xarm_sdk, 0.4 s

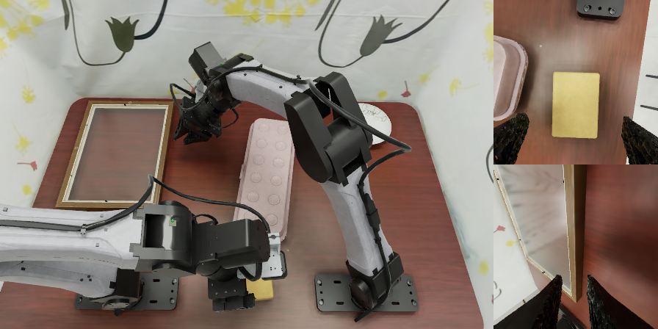R 334 157 75, -15 65 -75, -3 -76 -65, 26. L 19 1 97, 3 -41 -91, -100 -8 0, 87. Camera -119 3 732, 50 0 -86, 1 -100 1
right.set_servo_cartesian([333.9, 157.0, 74.8, -138.8, 7.8, 4.4])
right.set_gripper_position(240)
left.set_servo_cartesian([18.8, 0.9, 96.9, 179.9, -24.0, -85.3])
left.set_gripper_position(788)

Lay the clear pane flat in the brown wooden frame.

right.set_servo_cartesian([338.3, 156.3, 99.3, -137.5, 3.5, 3.9])
right.set_gripper_position(252)
left.set_servo_cartesian([18.8, 1.0, 96.8, 179.9, -23.9, -85.3])
left.set_gripper_position(792)
